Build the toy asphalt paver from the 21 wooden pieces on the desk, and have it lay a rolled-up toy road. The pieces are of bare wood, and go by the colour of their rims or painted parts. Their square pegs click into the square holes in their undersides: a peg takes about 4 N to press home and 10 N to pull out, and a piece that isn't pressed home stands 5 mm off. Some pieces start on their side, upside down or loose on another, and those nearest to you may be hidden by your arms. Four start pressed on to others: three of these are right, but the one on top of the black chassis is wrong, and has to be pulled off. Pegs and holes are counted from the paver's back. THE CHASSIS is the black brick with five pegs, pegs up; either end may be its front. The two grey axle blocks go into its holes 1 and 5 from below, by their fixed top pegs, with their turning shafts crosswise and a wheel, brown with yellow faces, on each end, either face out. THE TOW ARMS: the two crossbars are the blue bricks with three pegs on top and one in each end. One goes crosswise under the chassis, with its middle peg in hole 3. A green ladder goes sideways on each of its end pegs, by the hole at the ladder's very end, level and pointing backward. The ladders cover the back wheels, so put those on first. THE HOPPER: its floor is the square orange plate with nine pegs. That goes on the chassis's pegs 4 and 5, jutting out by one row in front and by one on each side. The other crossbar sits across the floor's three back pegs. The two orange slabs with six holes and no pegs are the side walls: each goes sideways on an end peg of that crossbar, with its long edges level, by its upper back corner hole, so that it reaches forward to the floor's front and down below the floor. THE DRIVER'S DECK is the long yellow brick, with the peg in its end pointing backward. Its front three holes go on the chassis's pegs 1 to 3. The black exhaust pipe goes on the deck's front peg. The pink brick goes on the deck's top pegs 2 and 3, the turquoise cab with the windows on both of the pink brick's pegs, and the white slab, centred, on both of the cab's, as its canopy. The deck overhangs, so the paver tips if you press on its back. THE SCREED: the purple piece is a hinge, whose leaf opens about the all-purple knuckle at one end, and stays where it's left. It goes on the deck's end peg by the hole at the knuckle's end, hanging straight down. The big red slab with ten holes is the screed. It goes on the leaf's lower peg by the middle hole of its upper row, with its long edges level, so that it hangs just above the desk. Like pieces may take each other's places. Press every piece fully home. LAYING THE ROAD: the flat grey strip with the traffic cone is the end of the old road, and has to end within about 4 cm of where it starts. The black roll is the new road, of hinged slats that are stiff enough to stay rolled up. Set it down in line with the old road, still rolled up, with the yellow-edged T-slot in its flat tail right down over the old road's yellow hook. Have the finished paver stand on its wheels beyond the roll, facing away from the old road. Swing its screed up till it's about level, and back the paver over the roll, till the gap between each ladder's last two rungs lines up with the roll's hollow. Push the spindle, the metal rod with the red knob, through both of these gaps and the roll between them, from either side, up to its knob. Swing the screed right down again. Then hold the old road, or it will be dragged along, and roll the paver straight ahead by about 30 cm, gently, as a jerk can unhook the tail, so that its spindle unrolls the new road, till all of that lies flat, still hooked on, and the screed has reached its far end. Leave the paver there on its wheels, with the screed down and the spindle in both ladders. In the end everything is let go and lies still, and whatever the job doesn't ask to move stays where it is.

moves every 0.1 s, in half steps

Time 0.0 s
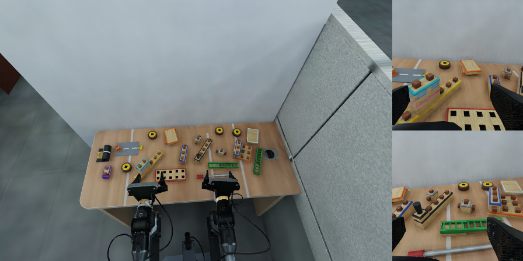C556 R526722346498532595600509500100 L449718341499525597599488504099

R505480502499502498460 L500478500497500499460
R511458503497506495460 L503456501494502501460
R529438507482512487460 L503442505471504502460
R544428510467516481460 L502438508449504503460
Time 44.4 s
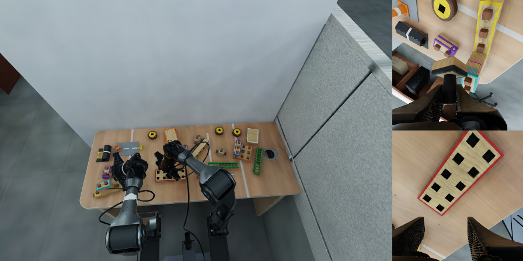C556 R466734350477597497569514429053 L410719341434574516525542413017

R654468516530464472500 L561564517427592542490
R655468518529464470500 L542562511445566532490
R655468518529462470500 L522560506463542525490
R655468518529462470500 L506536503483520514490
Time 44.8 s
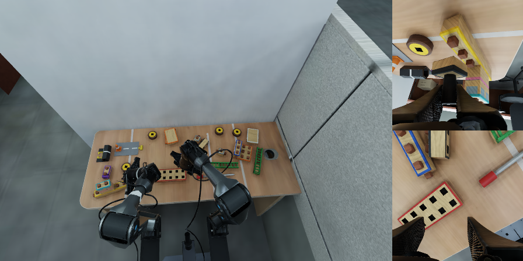C556 R490728353489599511583515446053 L417730342430569520487515402017

R654468516528462471500 L500516504495510507490
R654466516528464471500 L498500505500504504490
R654466516529462470500 L497498504
R654464514528462469500 L496496502
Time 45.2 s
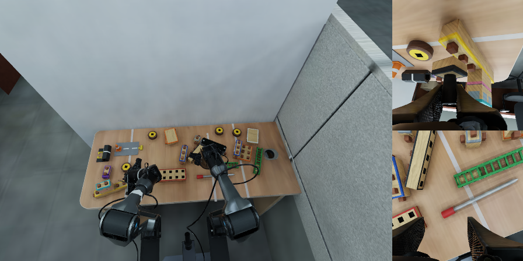C556 R515722355499597525593510465053 L417732343430569521484514402017

R650464516528462469500 L496496502
R623468517525468475500 L496498500
R595474516521472480500
R552484513514482488500
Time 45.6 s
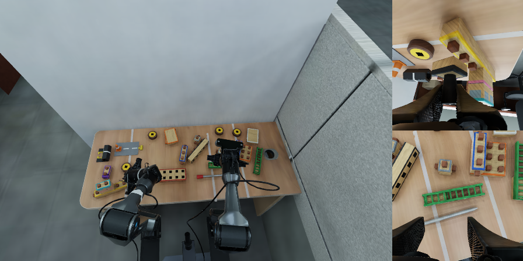C556 R534717356506593536598501481053 L417732343430568522483514402017

R524490510509490495500
R507494508505496497500
R503496505
R501496506
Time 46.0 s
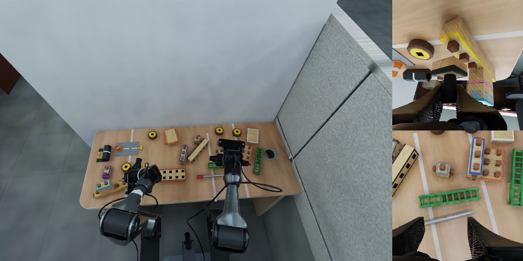C556 R536717356506592538599500484053 L417732343429568522483514402017

R501496506
R501496506
R500498504
hold
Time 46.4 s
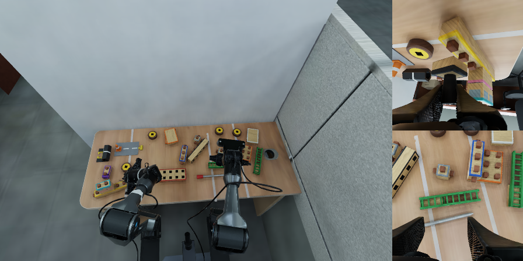C556 R536717357506592539599500484053 L417731343429567521484513402017

hold
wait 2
L499506498499500503490
L499512498
L498516496499498503490
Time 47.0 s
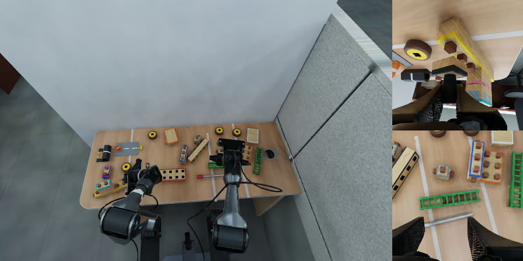C556 R536717357506592539599500484053 L417732342428567521484513402017

L499516498
L500518500501500502490
L501516502
L502512504
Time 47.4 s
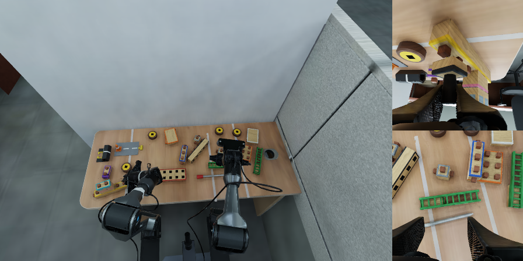C556 R536717357506592539599500484053 L416735341426565519485511402017

L503508505
L504504507
L506504506
L505504504
L505504504
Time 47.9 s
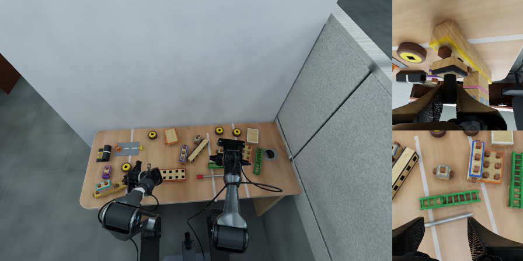C556 R536717357506592539599500484053 L416735341427565519485512402017

L505502504
L502502504
hold
hold
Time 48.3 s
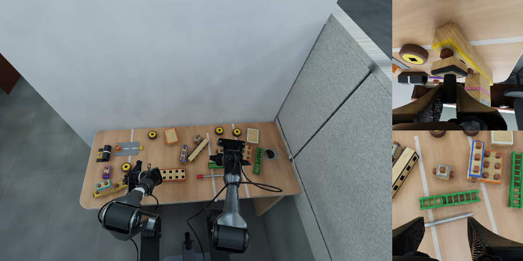C556 R536717357506592539599500484053 L416736342427566520484512402017

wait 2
L500504500
L502508499499498498490
L504512498
L503514496498498496490
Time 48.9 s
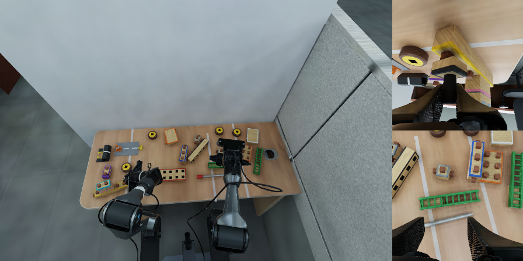C556 R536717357506592539599500484053 L416736342428566520484512402017

L503512496
L504508498
L504506503
L505506504
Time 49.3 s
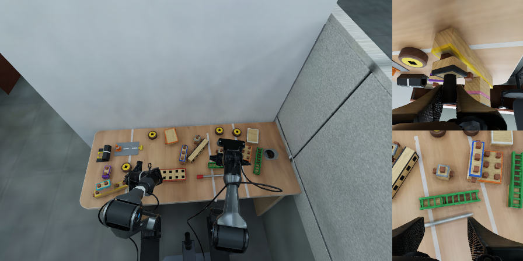C556 R536717357506592539599500484053 L417737342428566520485512402017

L506506506
L507504510
L508504511
L509506513
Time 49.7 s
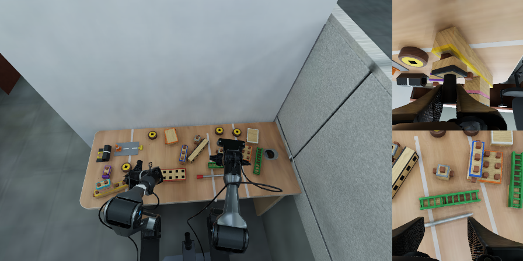C556 R536717357506592539599500484053 L416737343427566518485511402017

L511508512502502495490
L512508514503502494490
L512508514496502497490
L512506514489502501490
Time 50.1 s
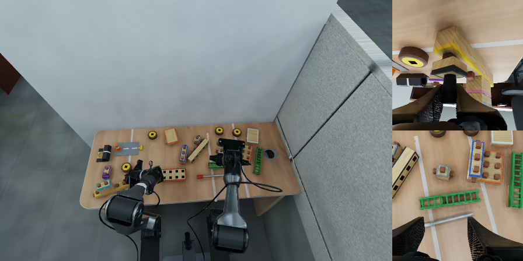C556 R536717357506592539599500484053 L417737343426565517485509402017

L509508513482502505490
L505504504480500509490
L503500501486498508490
L502498499493498504490
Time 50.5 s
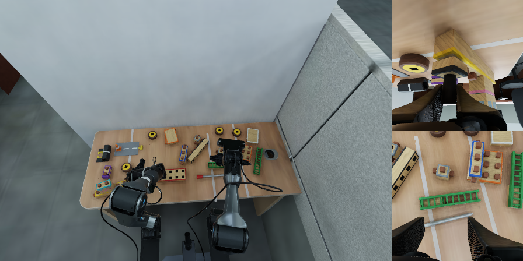C556 R536717357506592539599500484053 L417739345424564513484500401017

hold
hold
hold
L504512495497496495490
L510526493495496491490
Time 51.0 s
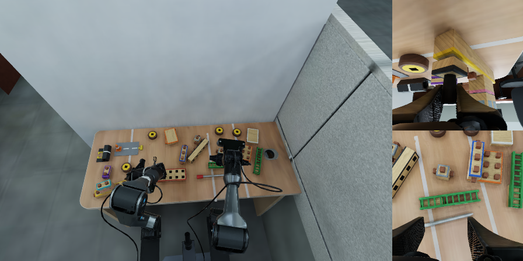C556 R536717357506592539599500484053 L417739345424564512484499401017

L513532491496496489490
L518536490497498486490
L517532489499498485490
L514530488498496488490
L514530488498496488490
L514528488498496488490
L506512494500498496490
L496496500503500501490
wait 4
L509518495501498493490
L518536490499498485490
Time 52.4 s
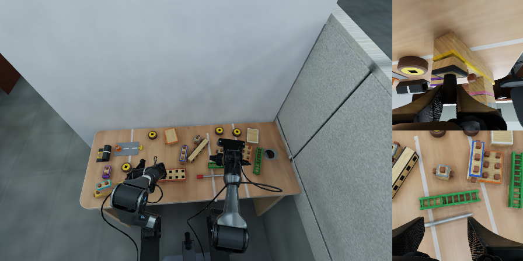C556 R536717357506592539599500484053 L417739345424564511484499401017

L526548486497498479490
L532558483496498475490
L531554486496498475490
L529550486495498478490
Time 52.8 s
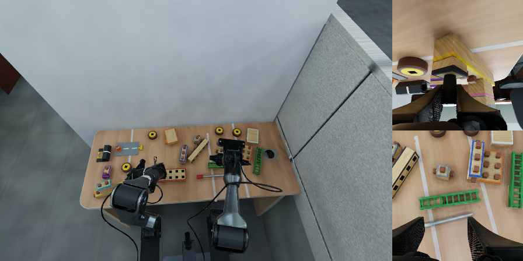C556 R536717357506592539599500484053 L418740345424564511485499401017

L530550488495498478490
L530550488495498478490
L512520498500500491490
L497490506503502505490
L497496504
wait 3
R508494523499508503535 L500502500498502501522
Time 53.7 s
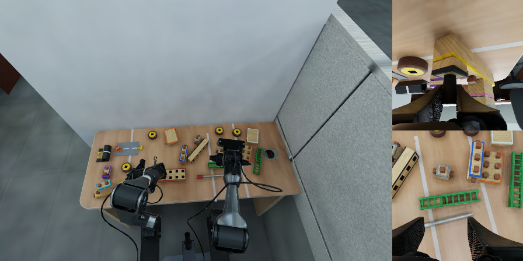C556 R536716358506592539599500484060 L418740345424564511485500401019

R519490547497514504535 L500502500498502501522
R533480587496524505521 L500502500498500501517
R547476616496534505500
R553480631493540504500 L517484498502504495500
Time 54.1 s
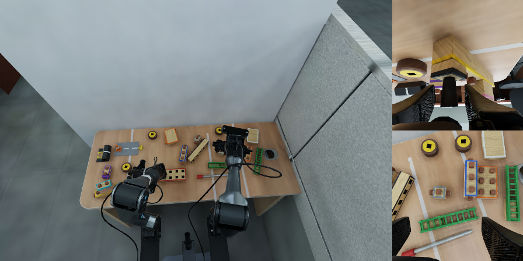C556 R541713373509592538596502472087 L418740344424565511485499401037

R556488633491542505500 L535468497504508491500
R553526623489540506500 L545442496522494474500
R552558613488538507500 L547422495537476459500
R547588604487536505500 L534412500555454445500
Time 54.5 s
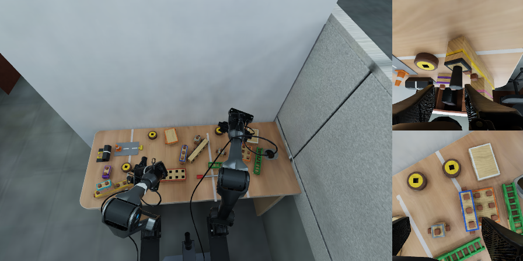C556 R548716393514594532589503455087 L424734345432571517487512402037

R546600602489534504500 L522414502561442440500
R545602600491534505500 L511418503566432437500
R546600602493534504500 L510418506568428436500
R540582585495528503500 L511424508568426436500
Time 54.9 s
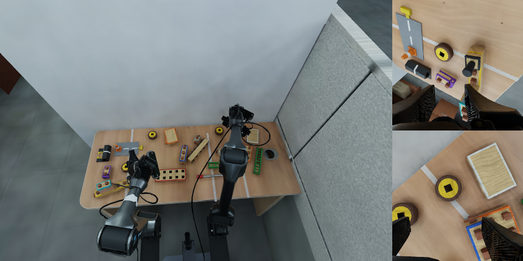C556 R556736413516596523579501438087 L426719346452584525534545417037

R534564566495522503500 L511428512567426434500
R522536531495514503500 L511454512559418436500
R514514508495508503500 L514474517552414436500
R508502493496506500500 L513492520544408435500
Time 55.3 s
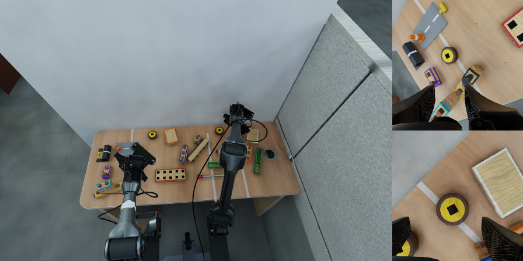C556 R558742420517596520574501433087 L426713346467589531580544458037

R506498490 L514502522540406435500
R504500491 L512506523538404436500
R504500491 L511508524538404436500
R503500494 L508504523532420446500
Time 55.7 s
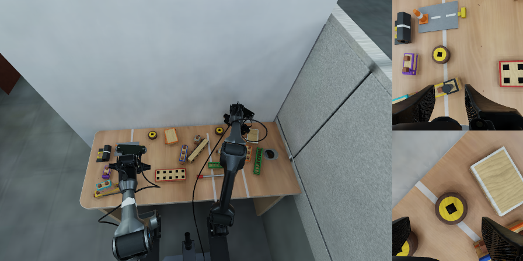C556 R559742419517597519574500432087 L427715348480592533598517513037

R504498495 L507504521526436456500
R504498498 L506502515517462473500
L504498511510480485500
L503496510508492493500
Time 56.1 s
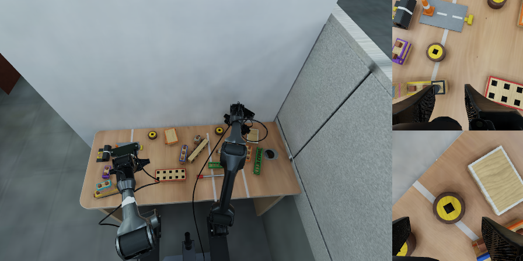C556 R559742419517597518573500432087 L427717349485592536594502534037

L503494510507496496500
L502494508505498497500
L502494508505498497500
L501494506
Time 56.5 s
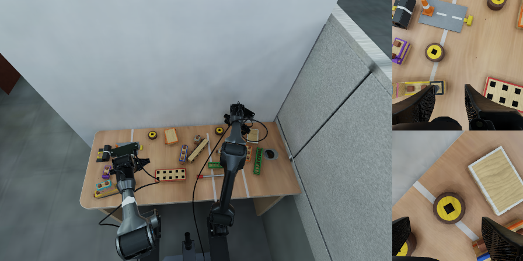C556 R559742419517597518573500432087 L428717349486592537593500536037

L499494507
L500494504
L499496503
L499496503
L499496503
L498496501
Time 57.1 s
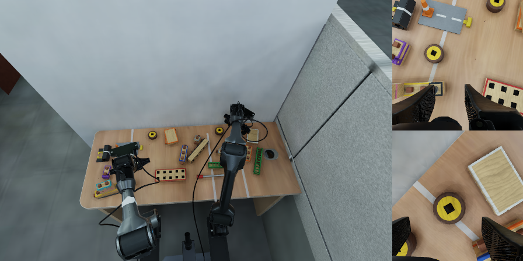C556 R559742419517597518573500432087 L428716350486592538593499536037

hold
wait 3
R503512501
R506522503
R511544508
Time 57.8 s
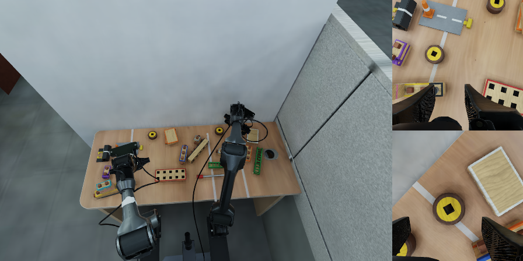C556 R560743419518597519573500432087 L427716350486592538593499536037

R513564511
R510566510
R509558509
R505536504
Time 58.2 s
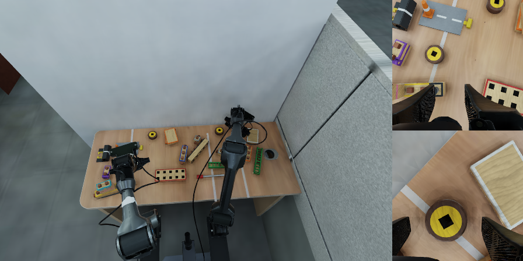C556 R561751420518597518573500432087 L427716350486592538593499536037

R504520503
R500512500
R500510500
R499510498
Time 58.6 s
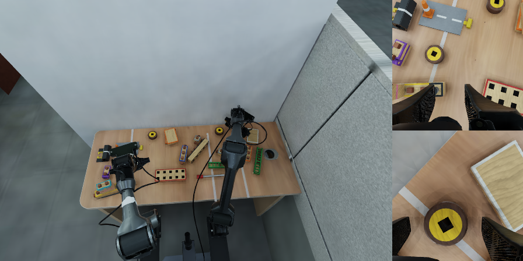C556 R562752421518597519573500432087 L427716350486592538593499536037

R499510498
R499508498
R500506500
hold
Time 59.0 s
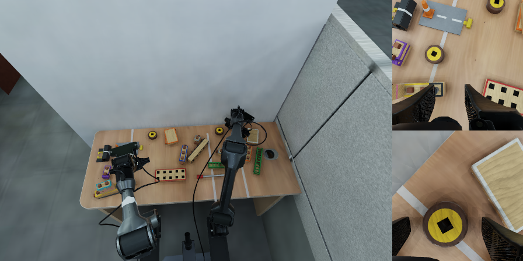C556 R561753421517597518573500432087 L427716350486592538593499536037

hold
hold
hold
R500500500501500502460
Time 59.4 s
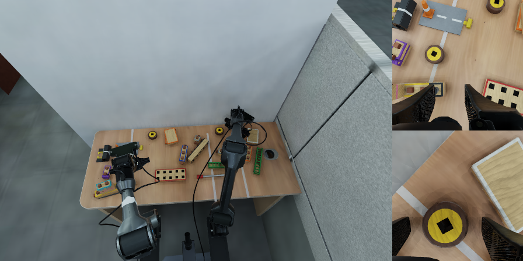C556 R562753421517597518573500432080 L427716350486592538593499536037

R500500500501500502460
R500500500500498500460
R497498499500500500460
R497498499501500502460
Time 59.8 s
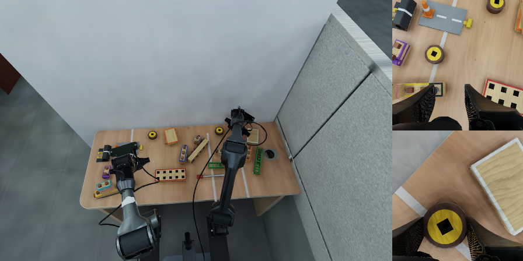C556 R562754421518597518573500432051 L427716350486592538593499536037

R497498499501500502460
R497498499500498500460
hold
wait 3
R499474498
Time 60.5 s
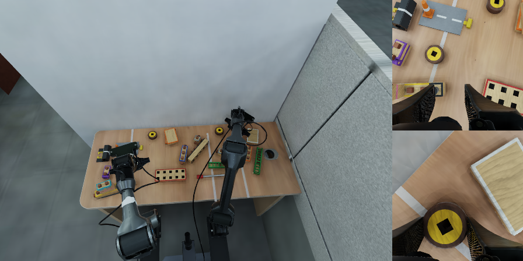C556 R562754421517597519573500432051 L427716350486592538593499536037

R499448498
R480412488506494499490
R464380481512488498490
R422408470512468498490
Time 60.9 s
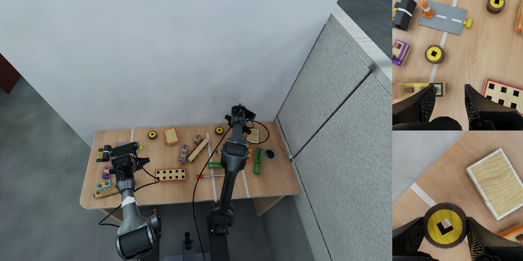C556 R559741418517596522575502434051 L427716350486592538593499536037

R381450458506448499490
R355488451499436498490
R349500452499432498490
R351498456501432497490
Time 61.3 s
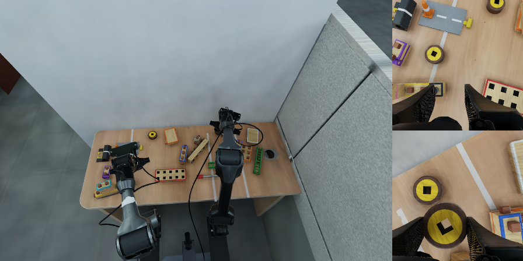C556 R540738410510596525591501459051 L427716350486592538593499536037

R353494455504432498490
R353492455504432498490
R352492453502432499490
R352492453502432499490
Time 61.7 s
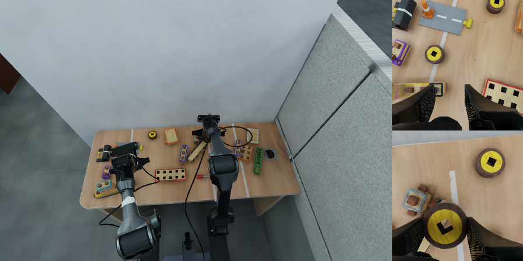C556 R513737400499596526600501501051 L427716350486592538593499536037

R352494450502432499490
R352494450503434501490
R351494449503434501490
R353494448503434501490
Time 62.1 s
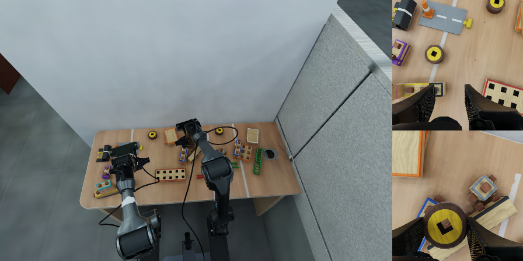C556 R489737391490597524592501538051 L427716350486592538593499536037

R352494446502432499490
R351494447500432500490
R350494450500432500490
R371526463499446498490
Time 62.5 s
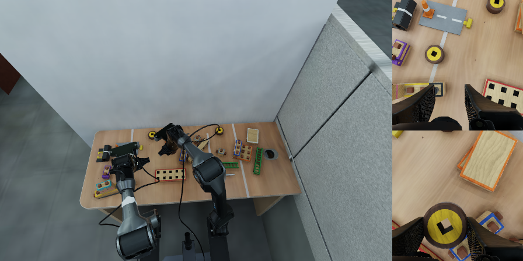C556 R465737382481597518572501570051 L427716350486592538593499536037

R391558475499458498490
R433576491499476498490
R462578505501488502490
R481548511
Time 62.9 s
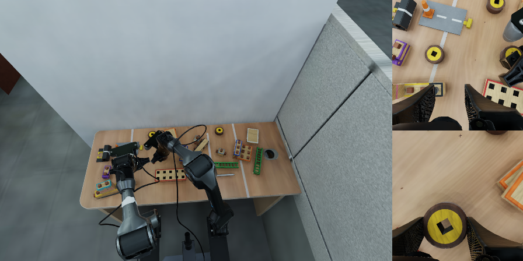C556 R454748379480597514561501579051 L427716350486592538593499536037

R489524506
R493508504
R493502504
R495502503
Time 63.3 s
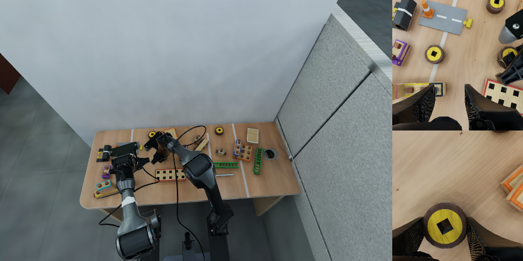C556 R454750380480597514560501580051 L427716350486592538593499536037

R495502503
R495502503
R496502502
hold
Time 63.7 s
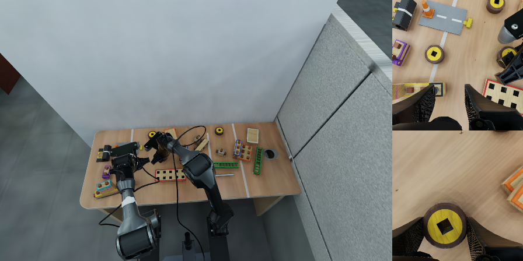C556 R454751380480597514560501580051 L427716350486592538593499536037

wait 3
R498502501
R496506502502500504490
R497510504503502505490
R498514501
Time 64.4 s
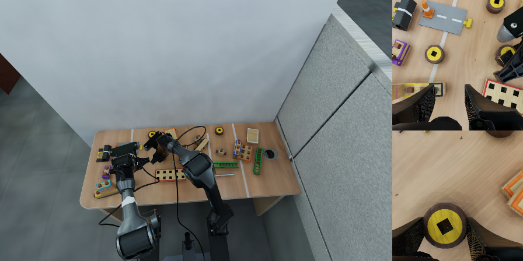C556 R453751381477596516561501580051 L428716350486592538593499536037

R503518496
R504518495
R506518494
R506518494
